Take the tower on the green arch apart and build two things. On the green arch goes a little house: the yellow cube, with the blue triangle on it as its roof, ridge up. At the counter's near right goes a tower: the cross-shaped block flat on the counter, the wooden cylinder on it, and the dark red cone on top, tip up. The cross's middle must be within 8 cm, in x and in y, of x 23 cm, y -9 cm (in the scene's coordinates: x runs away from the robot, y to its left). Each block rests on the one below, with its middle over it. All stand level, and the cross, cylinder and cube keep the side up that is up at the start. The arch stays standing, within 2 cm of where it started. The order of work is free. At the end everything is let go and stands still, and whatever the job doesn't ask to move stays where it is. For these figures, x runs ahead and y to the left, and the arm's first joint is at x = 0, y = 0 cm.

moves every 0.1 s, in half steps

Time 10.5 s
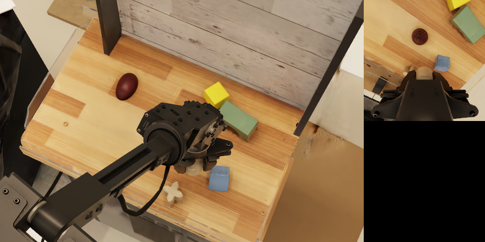C569 R501695310500600498401499487028

R455522452
R466536466
R479534483
R491530494
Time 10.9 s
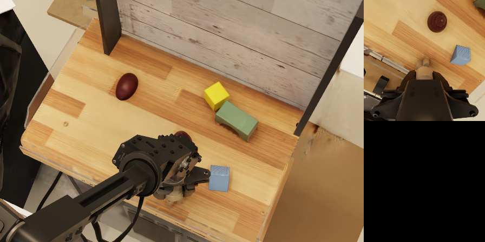C569 R494701302501600500401501487028

R497514503
R496506499
hold
hold
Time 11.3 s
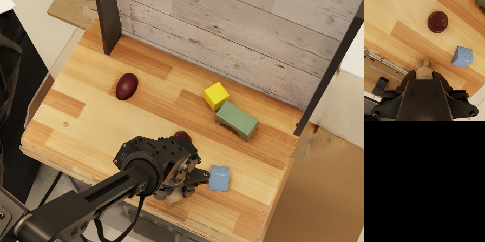C569 R494703302501600500401501487028

R498500502500500500514
R498500502500500500514
R500486502500500500525
R500472500500500500517
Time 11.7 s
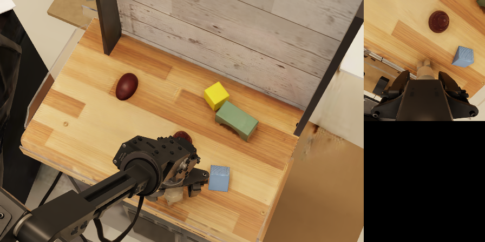C569 R493702302500600498401500487052

R504454511504496501508
R513440527510492500500
R527450555520484500500
R536464573526476503500
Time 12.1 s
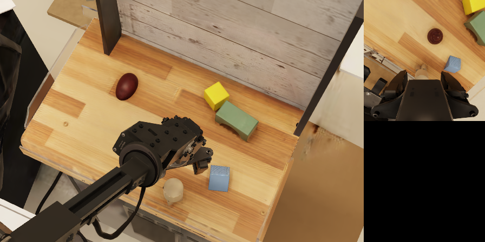C569 R495693310498600508403500476056

R542480589531472507500
R545494595532470511500
R546500594530470513500
R548500590528472512500
